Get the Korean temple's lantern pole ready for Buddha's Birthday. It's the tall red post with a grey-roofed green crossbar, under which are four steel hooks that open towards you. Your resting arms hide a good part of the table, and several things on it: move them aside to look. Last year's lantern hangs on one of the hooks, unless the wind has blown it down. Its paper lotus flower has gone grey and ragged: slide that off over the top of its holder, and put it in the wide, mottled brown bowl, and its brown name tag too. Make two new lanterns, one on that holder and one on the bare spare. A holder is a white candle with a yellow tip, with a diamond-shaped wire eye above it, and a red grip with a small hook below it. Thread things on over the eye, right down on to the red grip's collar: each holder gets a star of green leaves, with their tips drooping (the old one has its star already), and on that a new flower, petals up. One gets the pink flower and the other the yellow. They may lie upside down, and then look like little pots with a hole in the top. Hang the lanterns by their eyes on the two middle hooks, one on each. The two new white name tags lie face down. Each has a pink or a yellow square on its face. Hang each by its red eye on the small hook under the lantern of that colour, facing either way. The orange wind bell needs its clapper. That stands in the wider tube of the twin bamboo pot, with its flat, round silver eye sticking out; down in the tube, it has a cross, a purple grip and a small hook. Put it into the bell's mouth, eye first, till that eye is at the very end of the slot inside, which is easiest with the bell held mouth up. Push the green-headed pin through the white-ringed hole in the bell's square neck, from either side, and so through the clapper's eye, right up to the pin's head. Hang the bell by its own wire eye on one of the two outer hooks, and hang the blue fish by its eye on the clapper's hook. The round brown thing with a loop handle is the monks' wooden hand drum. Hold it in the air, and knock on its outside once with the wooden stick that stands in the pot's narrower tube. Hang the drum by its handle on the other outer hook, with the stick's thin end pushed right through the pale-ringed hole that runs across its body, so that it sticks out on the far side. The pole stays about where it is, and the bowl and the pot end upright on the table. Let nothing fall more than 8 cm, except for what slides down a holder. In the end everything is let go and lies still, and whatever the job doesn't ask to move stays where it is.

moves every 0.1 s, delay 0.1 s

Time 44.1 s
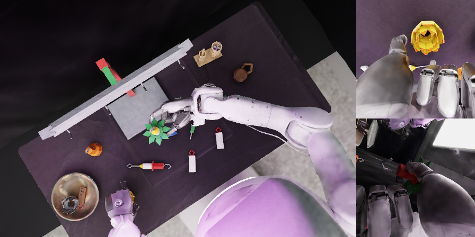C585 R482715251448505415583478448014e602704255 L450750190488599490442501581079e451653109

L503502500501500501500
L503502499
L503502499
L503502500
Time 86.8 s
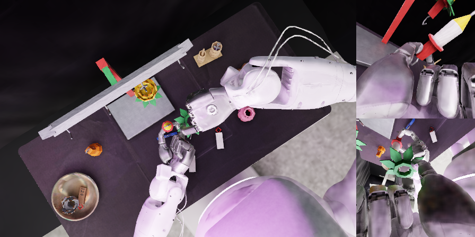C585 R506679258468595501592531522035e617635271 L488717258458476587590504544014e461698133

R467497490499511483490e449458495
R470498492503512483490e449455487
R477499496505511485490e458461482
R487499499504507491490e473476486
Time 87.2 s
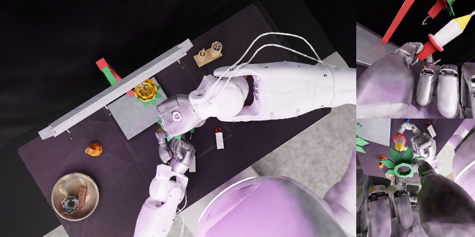C585 R494678256493599507600507505035e600621269 L488717258458476587590504544014e461698133

R496499500502503497490e491491494
hold
hold
hold
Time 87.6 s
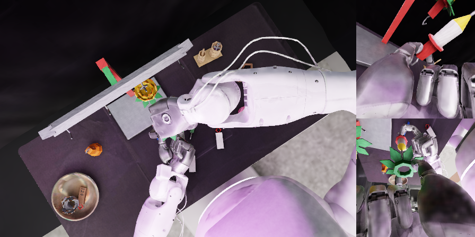C585 R493677256495599509600504502035e595617266 L488717258458476587590504544014e461698133

hold
R499503499499500499490
R497506499
R498510500
R499513501
R499513501
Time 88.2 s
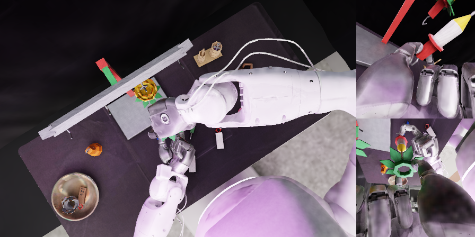C585 R492681256496600508600504502035e594618267 L488717258458476587590504544014e461698133

R499513500
R499513500
R499514501
R500509501
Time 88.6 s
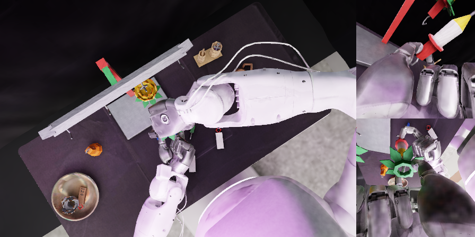C585 R491687256496600508600504502035e593620267 L488717258458476587590504544014e461698133

R500509500
R499511500
R499512500
R499510501
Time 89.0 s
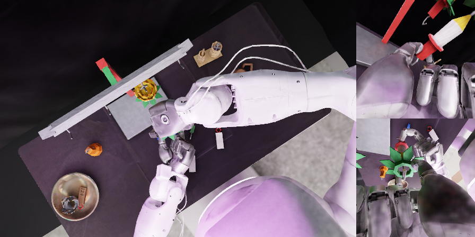C585 R491692256496600508600504502035e592622268 L488717258458476587590504544014e461698133

R500509501
R500508501
R500508500
R499507500
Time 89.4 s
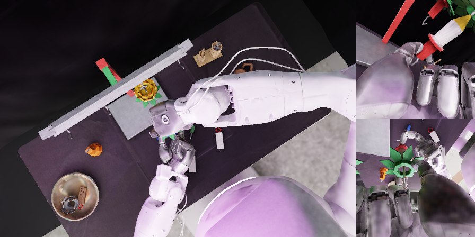C585 R491695256496600508600503502035e591624269 L488717258458476587590504544014e461698133

R499506500
R500506501
R500504501
R499504500
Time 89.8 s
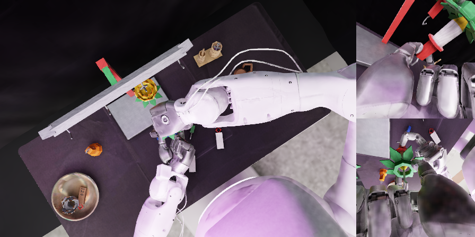C585 R491698256496600508600503502035e590625269 L488717258458476587590504544014e461698133

R499504500
R500504500
R500504501
R500503501
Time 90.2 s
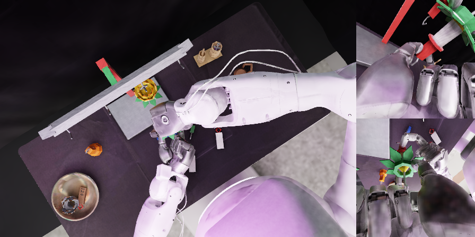C585 R491699256496600508600503502035e590625269 L488717258458476587590504544014e461698133

R499503500
R499504500
R500504500
R500503500
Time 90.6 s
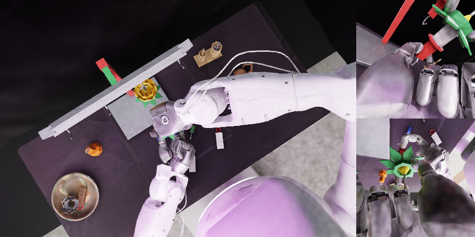C585 R491701256496600508600503502035e590626270 L488717258458476587590504544014e461698133

R500503501
R499503501
R499503500
R500503500
